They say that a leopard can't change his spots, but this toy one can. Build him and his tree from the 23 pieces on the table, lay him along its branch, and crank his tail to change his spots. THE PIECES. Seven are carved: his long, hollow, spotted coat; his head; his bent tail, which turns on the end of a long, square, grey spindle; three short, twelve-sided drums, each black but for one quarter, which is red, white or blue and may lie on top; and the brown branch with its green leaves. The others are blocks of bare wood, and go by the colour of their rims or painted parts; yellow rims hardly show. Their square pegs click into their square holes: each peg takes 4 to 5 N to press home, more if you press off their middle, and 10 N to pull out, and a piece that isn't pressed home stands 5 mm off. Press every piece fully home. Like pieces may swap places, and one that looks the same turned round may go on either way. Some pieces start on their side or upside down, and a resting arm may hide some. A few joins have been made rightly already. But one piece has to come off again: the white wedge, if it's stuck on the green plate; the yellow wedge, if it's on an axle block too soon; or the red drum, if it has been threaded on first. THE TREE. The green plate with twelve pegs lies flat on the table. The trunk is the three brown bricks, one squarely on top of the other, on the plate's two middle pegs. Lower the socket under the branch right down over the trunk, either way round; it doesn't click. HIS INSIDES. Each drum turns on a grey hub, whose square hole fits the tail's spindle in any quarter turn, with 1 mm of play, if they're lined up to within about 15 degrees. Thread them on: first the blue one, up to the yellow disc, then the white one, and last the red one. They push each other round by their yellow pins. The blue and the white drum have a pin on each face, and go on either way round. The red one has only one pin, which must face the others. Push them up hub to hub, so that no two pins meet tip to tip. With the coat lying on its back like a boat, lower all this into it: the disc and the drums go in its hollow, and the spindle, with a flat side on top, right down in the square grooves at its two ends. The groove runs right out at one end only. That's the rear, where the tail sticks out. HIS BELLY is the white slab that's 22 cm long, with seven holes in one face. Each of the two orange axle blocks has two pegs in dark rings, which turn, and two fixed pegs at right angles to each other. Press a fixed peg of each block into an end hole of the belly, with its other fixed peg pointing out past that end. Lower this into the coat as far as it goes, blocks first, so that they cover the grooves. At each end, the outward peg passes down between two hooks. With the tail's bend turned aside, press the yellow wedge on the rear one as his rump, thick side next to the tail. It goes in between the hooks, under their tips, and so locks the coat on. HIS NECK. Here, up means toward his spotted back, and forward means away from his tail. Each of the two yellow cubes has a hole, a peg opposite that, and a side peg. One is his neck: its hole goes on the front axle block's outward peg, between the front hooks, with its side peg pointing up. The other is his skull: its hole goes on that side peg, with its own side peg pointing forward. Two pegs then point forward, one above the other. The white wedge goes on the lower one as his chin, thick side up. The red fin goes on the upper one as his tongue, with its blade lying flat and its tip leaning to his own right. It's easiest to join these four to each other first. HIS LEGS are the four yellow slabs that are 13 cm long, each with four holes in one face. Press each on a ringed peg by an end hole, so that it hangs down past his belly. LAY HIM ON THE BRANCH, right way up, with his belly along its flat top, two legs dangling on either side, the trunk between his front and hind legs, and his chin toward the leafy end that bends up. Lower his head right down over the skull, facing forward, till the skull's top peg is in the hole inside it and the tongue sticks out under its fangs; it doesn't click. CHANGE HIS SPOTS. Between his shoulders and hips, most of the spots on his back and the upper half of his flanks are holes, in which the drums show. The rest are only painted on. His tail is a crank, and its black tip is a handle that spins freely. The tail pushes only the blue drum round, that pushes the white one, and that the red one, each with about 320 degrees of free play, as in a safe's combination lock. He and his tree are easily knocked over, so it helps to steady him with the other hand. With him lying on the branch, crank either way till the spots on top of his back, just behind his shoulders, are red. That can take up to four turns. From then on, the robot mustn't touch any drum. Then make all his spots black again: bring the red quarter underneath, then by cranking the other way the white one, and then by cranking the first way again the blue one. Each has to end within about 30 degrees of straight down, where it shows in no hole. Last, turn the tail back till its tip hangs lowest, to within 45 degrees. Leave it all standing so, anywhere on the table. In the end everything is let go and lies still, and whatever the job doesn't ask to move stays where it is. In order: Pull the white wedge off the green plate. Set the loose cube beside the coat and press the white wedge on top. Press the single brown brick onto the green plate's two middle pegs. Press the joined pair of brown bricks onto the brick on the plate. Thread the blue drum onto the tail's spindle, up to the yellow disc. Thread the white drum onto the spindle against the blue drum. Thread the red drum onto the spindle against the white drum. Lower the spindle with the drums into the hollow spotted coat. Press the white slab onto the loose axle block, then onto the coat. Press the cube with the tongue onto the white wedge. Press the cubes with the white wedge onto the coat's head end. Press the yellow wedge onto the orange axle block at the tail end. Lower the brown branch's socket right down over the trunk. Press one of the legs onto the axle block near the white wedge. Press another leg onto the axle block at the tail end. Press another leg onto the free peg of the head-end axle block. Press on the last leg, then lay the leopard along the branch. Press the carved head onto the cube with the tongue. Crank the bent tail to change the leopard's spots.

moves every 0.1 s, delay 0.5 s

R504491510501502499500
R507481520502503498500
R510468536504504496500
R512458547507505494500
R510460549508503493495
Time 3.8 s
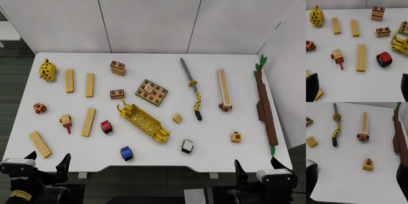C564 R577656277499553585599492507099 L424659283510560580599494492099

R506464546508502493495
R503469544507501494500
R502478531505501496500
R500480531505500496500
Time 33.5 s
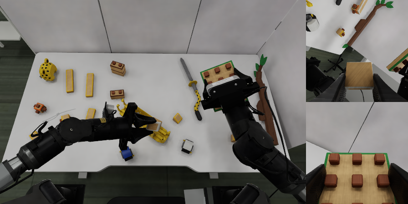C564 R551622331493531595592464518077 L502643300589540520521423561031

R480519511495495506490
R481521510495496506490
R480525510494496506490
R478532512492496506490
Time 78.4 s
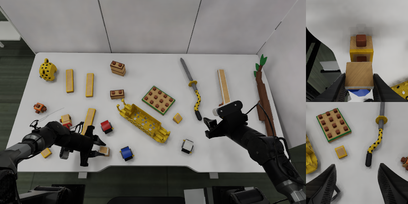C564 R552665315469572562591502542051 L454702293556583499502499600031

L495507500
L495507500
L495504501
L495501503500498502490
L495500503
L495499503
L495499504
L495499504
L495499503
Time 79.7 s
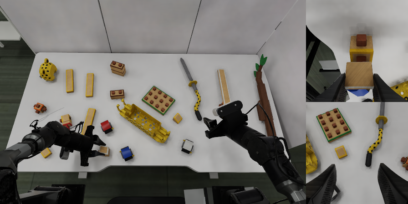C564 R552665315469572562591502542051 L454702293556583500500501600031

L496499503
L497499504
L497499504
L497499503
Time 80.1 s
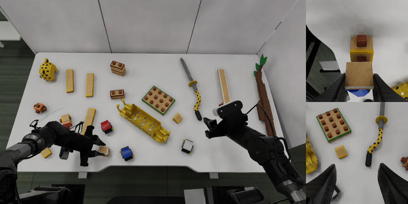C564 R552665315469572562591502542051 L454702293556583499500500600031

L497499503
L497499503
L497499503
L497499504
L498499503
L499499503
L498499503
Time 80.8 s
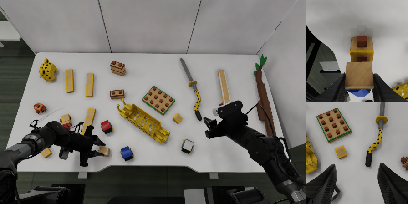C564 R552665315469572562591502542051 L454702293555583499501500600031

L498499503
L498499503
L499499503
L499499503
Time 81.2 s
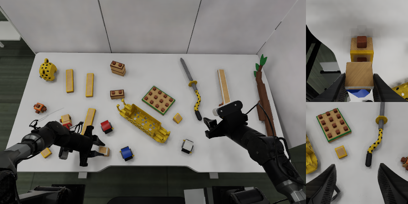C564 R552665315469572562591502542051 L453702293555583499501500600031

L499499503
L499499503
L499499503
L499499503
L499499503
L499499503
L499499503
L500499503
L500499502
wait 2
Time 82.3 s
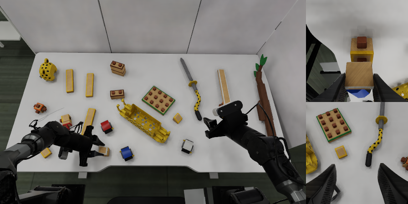C564 R552665315469572562591502542051 L453702293555584499501500600031

hold
hold
hold
L501500500500500499490
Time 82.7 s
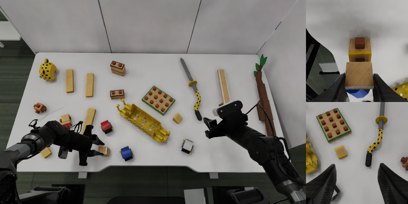C564 R552665315469572562591502542051 L453701294555584500501500600031

L500500501500499498490
hold
L501500500
L502501498
L502502498
L502502498
L502503497
L501503497
L501504497
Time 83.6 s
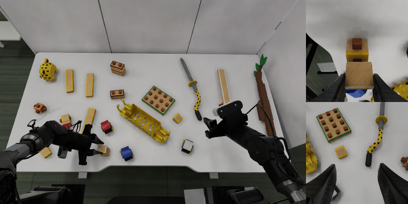C564 R552665315469572562591502542051 L452701295555584502499499600031

L501504497
L501504497
L501504496
L500504496
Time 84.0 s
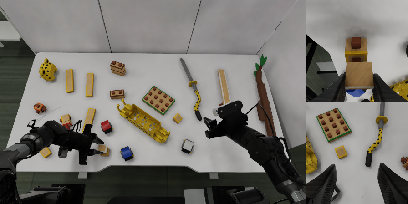C564 R552665315469572562591502542051 L453701295556583502499498600031

L500505496
L501505496
L501504495
L501504495
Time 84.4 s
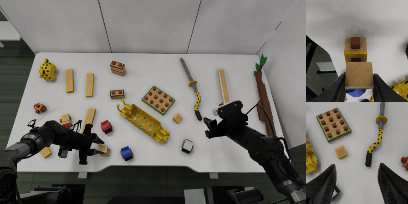C564 R552665315469572562591502542051 L453701295556583502499498600031

L500504495
L500504495
L500504495
L501504495
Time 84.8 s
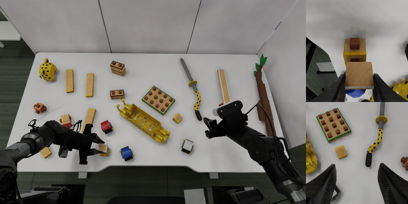C564 R552665315469572562591502542051 L453702296556583502500498600031

L500504495
L500504495
L501504495
L501504495
L500504495
L500504495
L500504495
L501504495
L501504495
L500504495
L500504495
L500504495
L501504495
L501504495
L500504495
L500504495
L500504495
L500504495
L500504495
L501504495
L501503495
L500503496
L500503496
L500503496
L500503496
L500503496
L500503496
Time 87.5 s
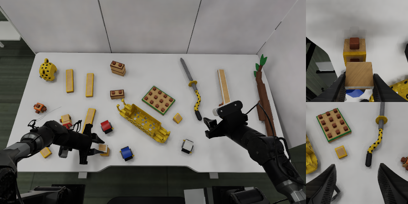C564 R552665315469572562591502542051 L453702296556583503499498600031

L500503496
L500503496
L500503496
L500503496
L500503496
L500503496
L500503496
L500501495
L500499495
L500497495
L500495495
L501494495
L501493497
L501492498
L501492499
L501493500
L501494501
L501495502
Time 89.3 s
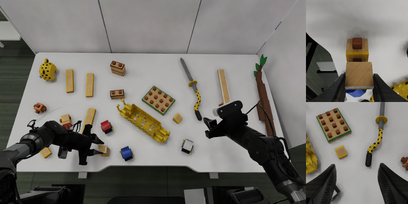C564 R552665315469572562591502542051 L452701295556583502498499600031

L501495502
L501496502
L501496502
L501496502
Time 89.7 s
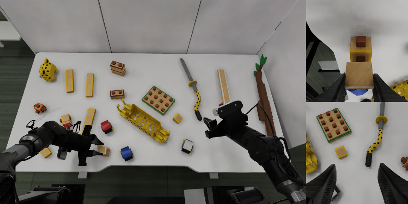C564 R552665315469572562591502542051 L452700294556583501498500600031

L501497502
L501497502
L501497502
L501497502
L501497502
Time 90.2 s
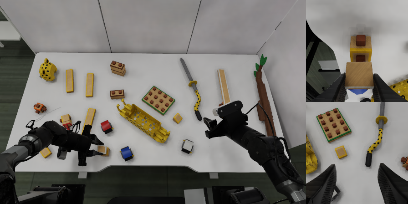C564 R552665315469572562591502542051 L452700294556583501499500600031

L501497502
L501497501
L501498500
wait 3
L500500500
L500501500
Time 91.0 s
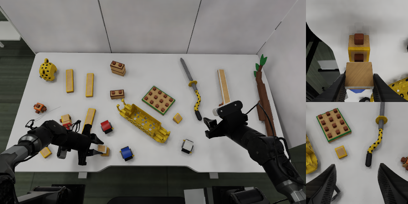C564 R552665315469572562591502542051 L453699294556583501499499600031

L500502500
L500503500
L500504500
L500505500
L500506500
L500506500
L500506499
L500506499
L500505498
L500505498
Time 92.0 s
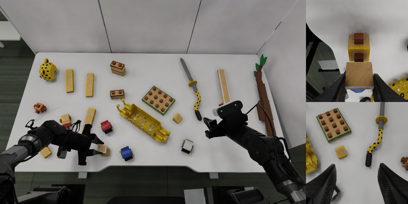C564 R552665315469572562591502542051 L453699294556583501500499600031

L500505497
L500505497
L500504497
L500504497
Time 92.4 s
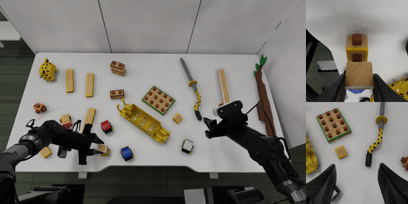C564 R552665315469572562591502542051 L453700295556583502499498600031

L500504498
L500504498
L500504497
L500504498
L499504498
L499504498
L499504498
L500504498
L500504498
L499504498
L499504498
L500503498
L500503498
L500503499
L500503499
L499503499
L499503498
L500503498
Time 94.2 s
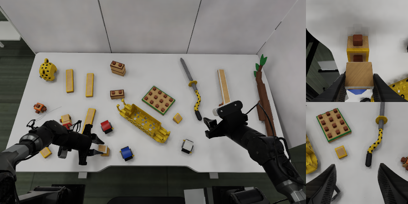C564 R552665315469572562591502542051 L453700295556583501500499600031

L500503499
L500503499
L499503499
L500503499
L500503499
L499503499
L499503499
L500503499
L500503499
L499503499
L500502499
L500502499
L500503499
L500503499
L500502499
L500502498
L499503499
L499503499
L500502499
L500502499
L500503499
L500503499
L500502498
L500502499
L500502499
L499503499
L500502498
L500502498
L500502499
L500502499
L500502499
L499502499
L500502499
L500502498
L500502498
L500502499
L500502499
L499502499
L499502499
L500502499
L500502499
L500502499
L500502499
L500502499
L500502499
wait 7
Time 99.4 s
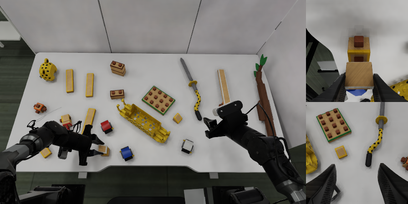C564 R552665315469572562591502542051 L453701294556583501499499600031

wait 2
L500501500
L500502500
L500502500
L500502500
L500502500
L500502500
L500502500
L500502500
L500502500
L500502500
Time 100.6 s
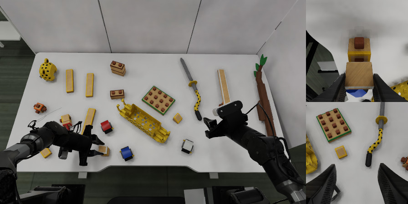C564 R552665315469572562591502542051 L453702294556583501499499600031

L500502500
L500502500
hold
hold
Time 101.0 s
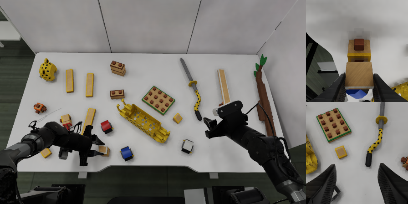C564 R552665315469572562591502542051 L453702294556583501499499600031

hold
hold
L499502499
L499504498
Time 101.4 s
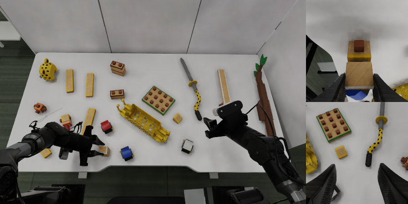C564 R552665315469572562591502542051 L453703294556583501499499600031

L498506497499500501490
L497508496
L496509495498500503490
L496510495498500503490
L495509494498500503490
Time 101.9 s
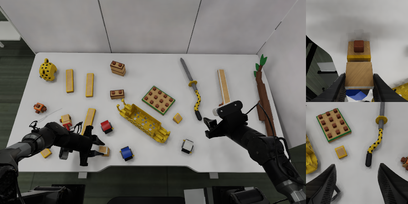C564 R552665315469572562591502542051 L453703294556583501499499600031

L495509493498501503490
L495509493498501503490
L495509494498501503490
L495509494498501503490
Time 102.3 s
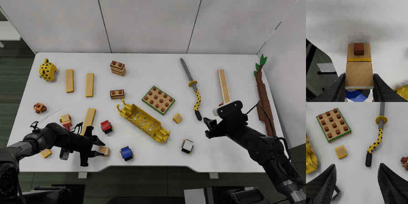C564 R552665315469572562591502542051 L453704294556583501499499600031

L495508494498500503490
L495508495498500503490
L495508495498500503490
L496506496499500502490
L498504498
L499503499499500501490
L500501500500500500490
L500501499
L501500500
hold
hold
hold
hold
L500500501500499500521
L500500501500499500521
L500500501500500500517
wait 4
L493488501
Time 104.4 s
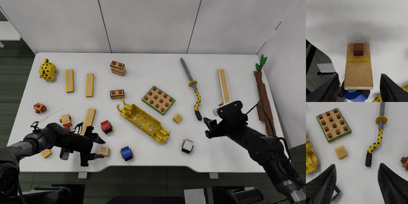C564 R552665315469572562591502542051 L453704294556583501499499600050

L486476501501501500500
L484474511504507503500
L485478519508514506500
L488484527510517509507
L490487530512519509507
L492488531512520510507
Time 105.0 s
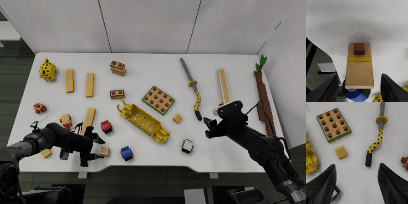C564 R552665315469572562591502542051 L452703294556583501499499600050

L492488532511520510500
L494488533512520511506
L496489534512520511500
L497490535512520511506
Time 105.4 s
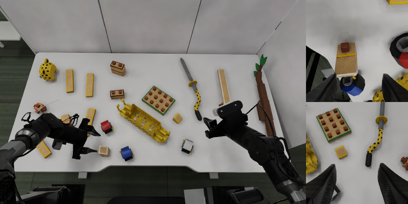C564 R552665315469572562591502542051 L448697300551586501513491599055

L498490536512520511500
L500491537512520511506
L501492539511521512500
L503494540511521512506
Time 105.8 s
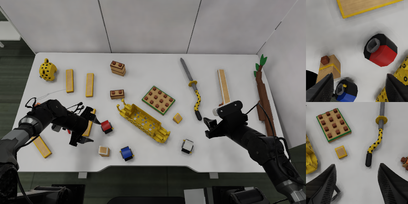C564 R552665315469572562591502542051 L446694311542591502535482592063

L504495540511521512500
L506497539510520512506
L507499539510520513505
L509502539509521513506
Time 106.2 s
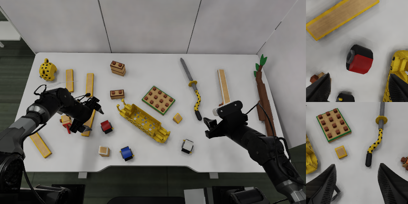C564 R552665315469572562591502542051 L446692322533594505557477579071

L510504539509521513500
L513505539509521513506
L513505537509520512505
L510502528507514509500
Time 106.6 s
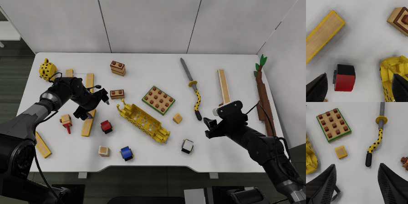C564 R552665315469572562591502542051 L449692334522597507576478562078

L509501524507512507500
L509500522506510506500
L509499522506510506500
L508498520506509505500
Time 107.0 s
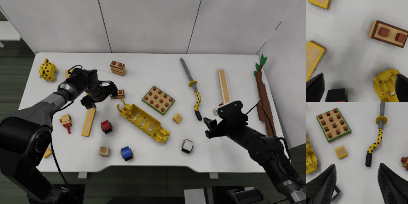C564 R552665315469572562591502542051 L453696345511599510590486541086

L505497516505507504500
L505496514505506503500
L505496514505505502500
L506496514505505502500
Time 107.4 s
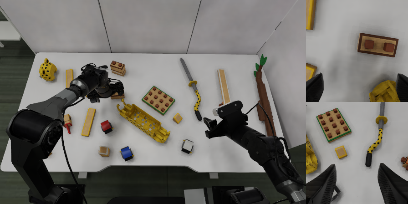C564 R552665315469572562591502542051 L455698350505599512595491529087

L506496514505505502500
L505496514505505503500
L504494511504504502500
L502493509504502501500
